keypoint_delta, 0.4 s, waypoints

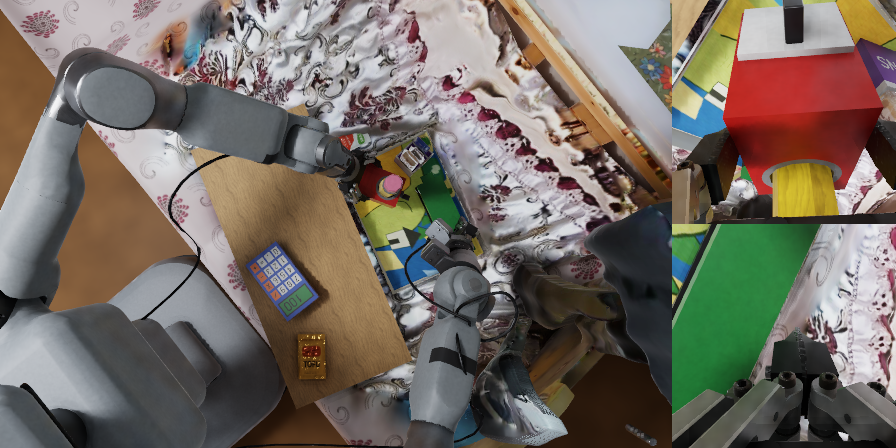R 271 1266 71, 24 83 50, 50 -55 67, 0. L 68 1235 150, 47 87 -14, 36 -5 93, 68. Camera 1390, -1 100 5, 100 1 0

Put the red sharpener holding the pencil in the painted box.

R500500500 L498508510489499463520495538
